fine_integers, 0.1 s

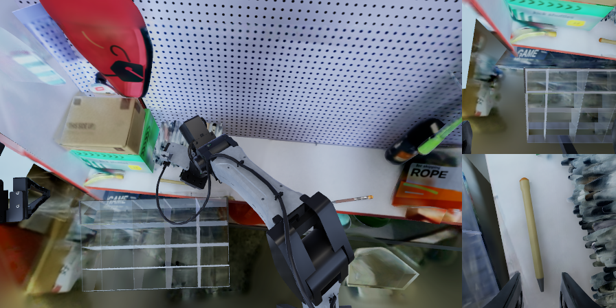R 390 79 82, 17 46 -87, 94 -34 0, 30. L 266 358 297, 45 -1 -89, 0 -100 1, 98. Camera 108 -30 706, 48 -2 -88, -5 -100 0
38967,7880,8240,-22843,-16050,-5976,2961,26603,35825,29724,30457,113,7176,9820

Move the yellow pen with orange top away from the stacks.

38861,8404,7921,-22368,-16014,-5703,3002,26602,35810,29730,30450,97,7199,9820
